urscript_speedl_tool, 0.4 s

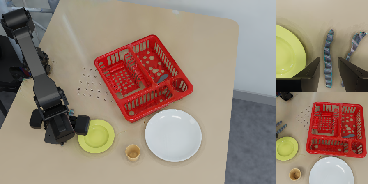R -250 1078 478, -1 100 3, -99 -1 14, 25. Camera 1133, 0 86 50, 100 0 0

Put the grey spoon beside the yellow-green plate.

speedl(in_tool([0.002, -0.003, -0.097, 0.01, 0.01, -0.02]), a=5)
rq_move(78)
